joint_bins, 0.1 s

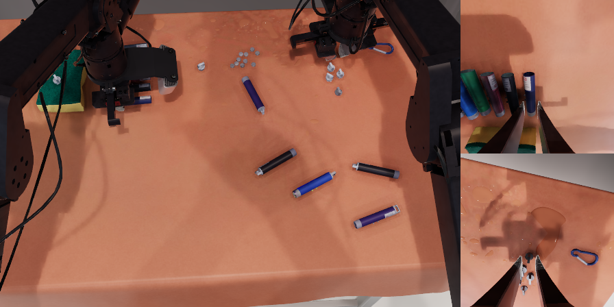R joints 12 147 131 -64 -1 0, 519 -204 18, 10 2 -99, 19 -98 0, 18. L joints -18 141 120 -67 -1 66, 453 152 14, -2 2 -100, -100 -8 2, 18. Camera -31 -9 850, 42 -2 -91, -4 -100 0

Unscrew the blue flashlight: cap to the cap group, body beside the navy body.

128 126 132 122 128 128 54 127 127 133 122 128 127 52
